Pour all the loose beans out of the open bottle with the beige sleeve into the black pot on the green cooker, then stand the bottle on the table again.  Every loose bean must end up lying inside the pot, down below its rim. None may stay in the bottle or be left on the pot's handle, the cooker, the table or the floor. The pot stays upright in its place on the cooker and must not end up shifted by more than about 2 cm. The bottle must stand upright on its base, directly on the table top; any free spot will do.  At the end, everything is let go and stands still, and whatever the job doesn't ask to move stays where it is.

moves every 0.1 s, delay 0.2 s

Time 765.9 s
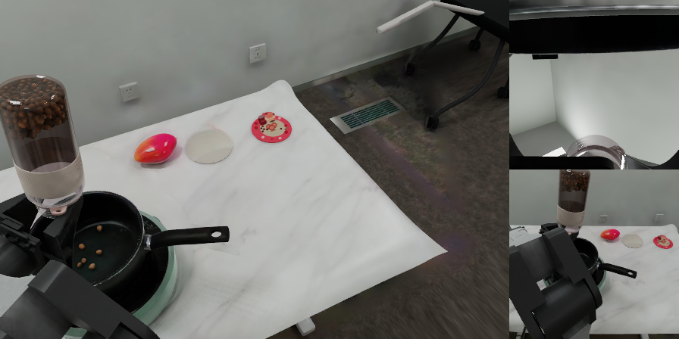C548 R428620346541515590409497542060

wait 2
R502500501500500505490
R505500501501500509490
R510499500503501517490
R516499500504501523490
R521497498505501528490
R524497499506502531490
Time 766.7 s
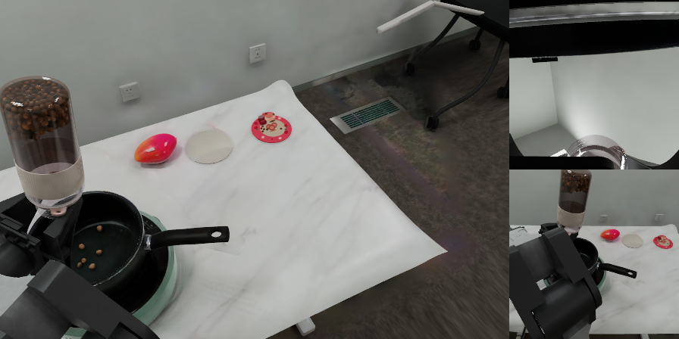C548 R428620347540515590409493542060

R524497500506502531490
R523500501506502531490
R523502501505502530490
R522502501506502530490
R523502501506502529490
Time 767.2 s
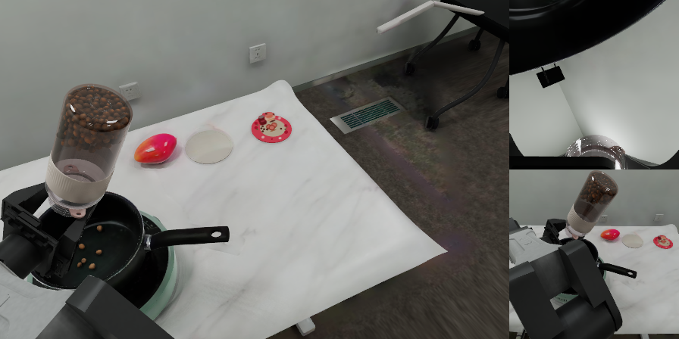C548 R436618346536522591420457542060

R523503501506502528490
R524502502507503528490
R524502502507503528490
R524503502507502527490
R525503502507502527490
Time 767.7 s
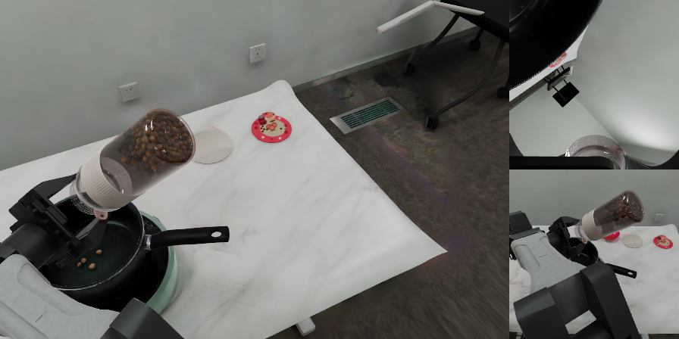C548 R444617346532525591440431540060

R525503502507502526490
R525503503507502526490
R525505503507501526490
R525506503507501525490
R525506503507501525490
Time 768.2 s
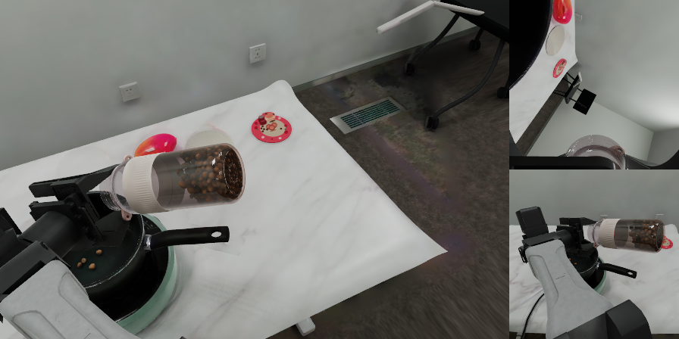C548 R454616347530525592470411534060

R525505504507501525490
R525506504507500525490
R525506503508500525490
R524507503509500524490
R523507504509500524490
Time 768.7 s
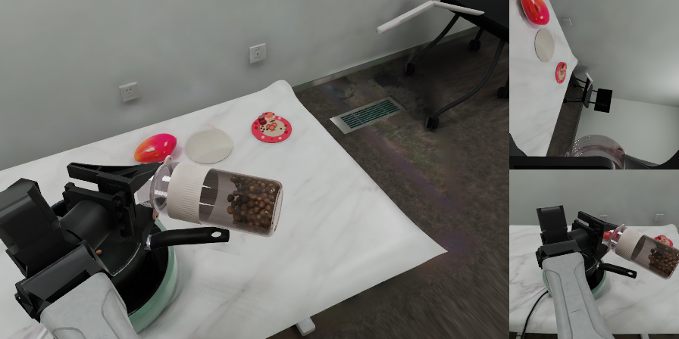C548 R468616347529524593507403523060

R523507505510499524490
R522506505510499524490
R521506504511499524490
R520505505512499524490
R519505505513499524490
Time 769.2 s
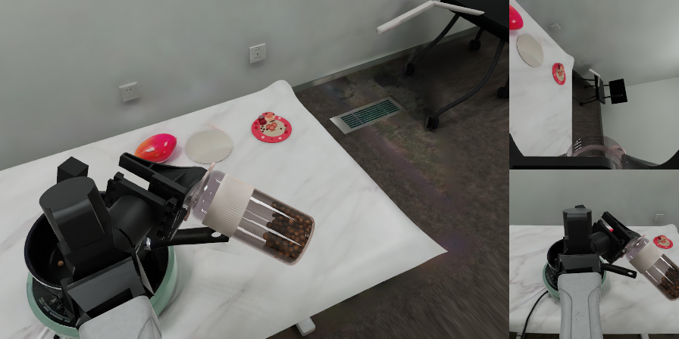C548 R481618348531522593538408509060

R519505505514499524490
R518504505515498524490
R517503505516498524490
R516502505517498524490
R514501506518498524490
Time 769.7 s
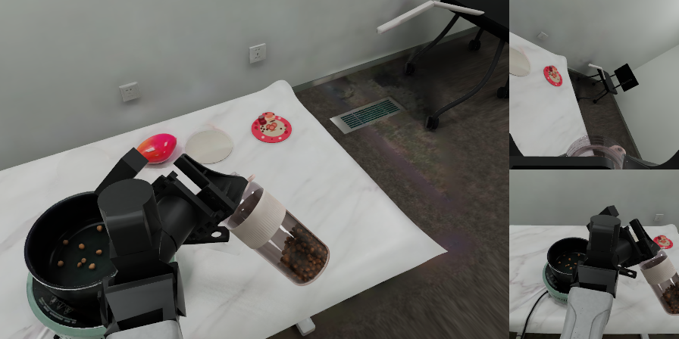C548 R494621347535519592563423492060

R513500506519497524490
R512499507520497524490
R511499507521497524490
R509498507521497523490
R509499507522497523490
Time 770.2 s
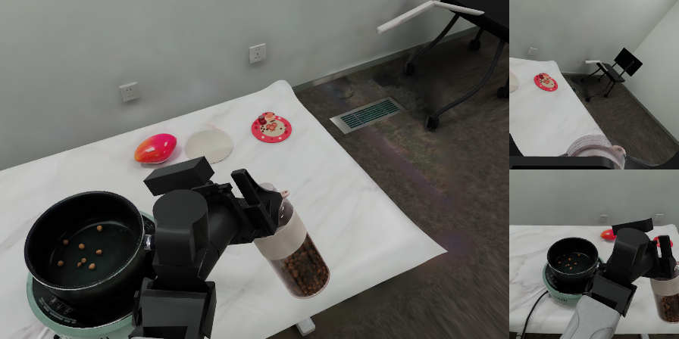C548 R505626346539516591581447474060

R509499506522497523490
R508502507523497523490
R507505507523497522490
R500500509518495515490
R496501509515494510490
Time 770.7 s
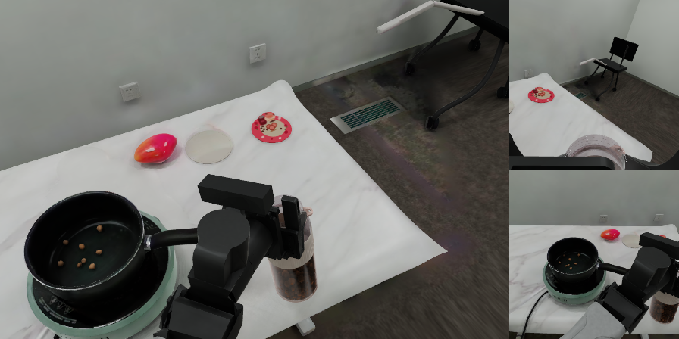C548 R514633345544513589589479459060

R493498509514493505490
R495500507513494502490
R496502505510495501490
R496498505510495500490
R496492505510495499490
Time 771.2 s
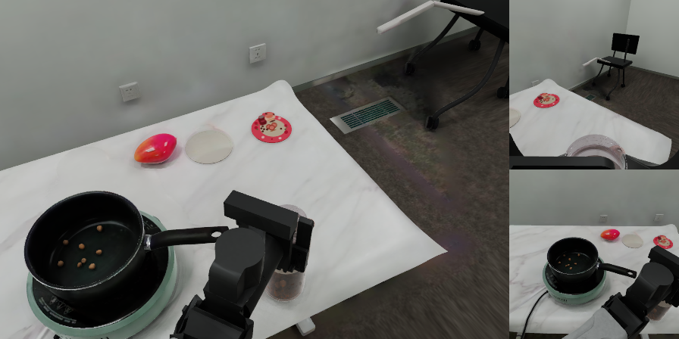C548 R515639346543511589590495457060

R495494505509495499490
R494497504507495499490
R494499504506495499490
R494501503505495499490
R494503503504495499490
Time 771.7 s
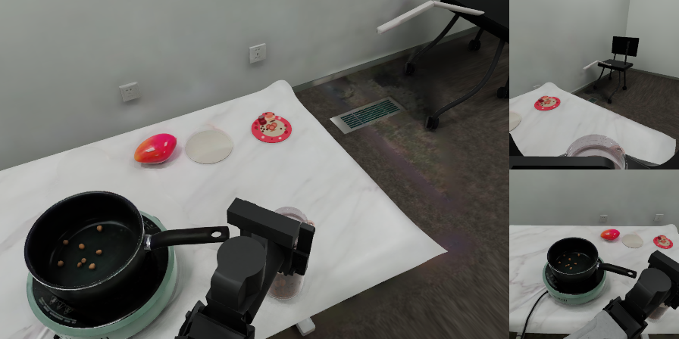C548 R516642347543508590590498457060

R494503502504496499490
R494502502503496500490
R494502501502496500490
R494502501502495500490
R494502502502495500490
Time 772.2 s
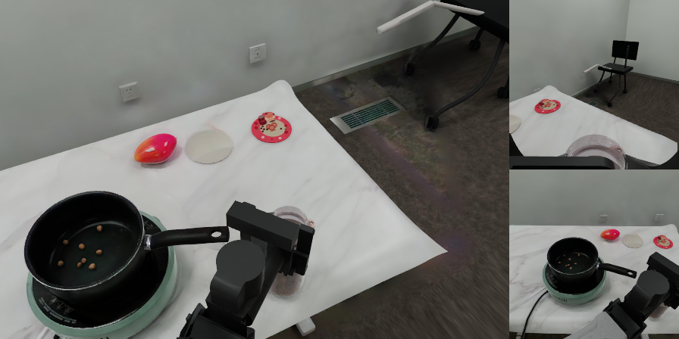C548 R516642347543505590590498457060

R494502501502496500490
R495502501501497500490
R496502501
R497502500
R498502500
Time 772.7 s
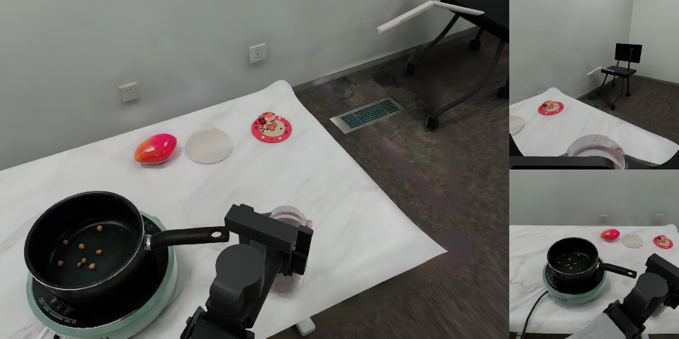C548 R515642347541503591591499459060

R499502500
R500502500
R500502499
R500502499
R500502500
R500502500
R500502500
R500502499
R500502500
R500502500
R500502500
R500502499
R500502499
R500502500
R500502500
R500502500499500501515
R500502499499500501515
R500502500499500501515
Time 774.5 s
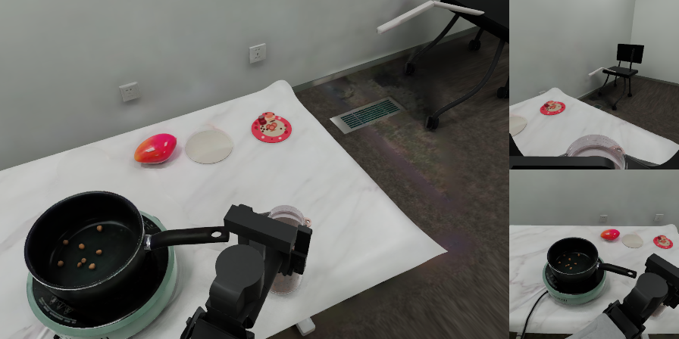C548 R514642348540503592592499460060

hold
hold
hold
hold
R496496488
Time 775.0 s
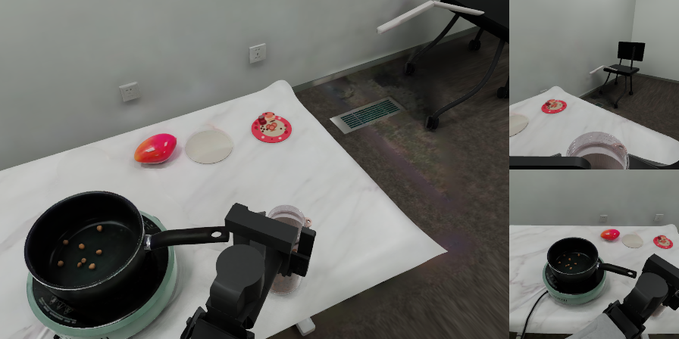C548 R514642348539504592592500461075

R491493478
R492493479
R493496479
R494505482496500501500
R493506481495500502500
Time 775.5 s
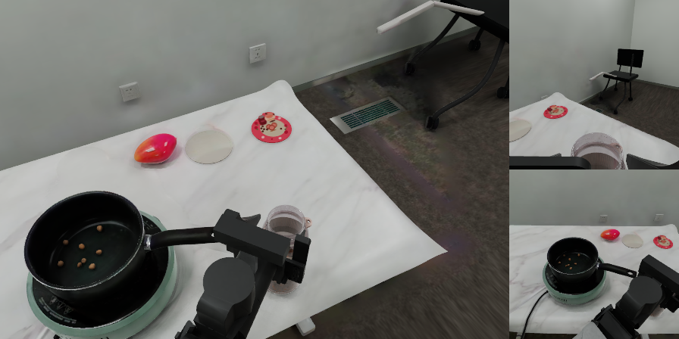C548 R512637342539499592592500461075

R493502483497500501500
R496503489497500501500
R496498489497500501500
R495489487
R496486489
